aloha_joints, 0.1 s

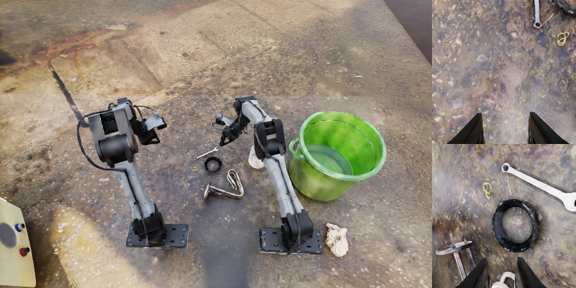R joints 16 169 147 -81 -40 -42, 436 11 126, -34 58 -74, 68 -39 -62, 21. L joints 21 124 85 -46 26 80, 410 311 193, 22 -38 -90, -87 -50 0, 36. Camera -163 9 1042, 54 3 -84, 4 -100 -1
[0.366, 2.165, 1.478, -0.811, 0.445, 1.400, 0.36, 0.285, 2.946, 2.570, -1.410, -0.706, -0.727, 0.22]

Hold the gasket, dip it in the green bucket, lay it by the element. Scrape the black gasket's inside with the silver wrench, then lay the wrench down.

[0.366, 2.165, 1.478, -0.811, 0.445, 1.400, 0.36, 0.287, 2.958, 2.584, -1.416, -0.707, -0.726, 0.22]
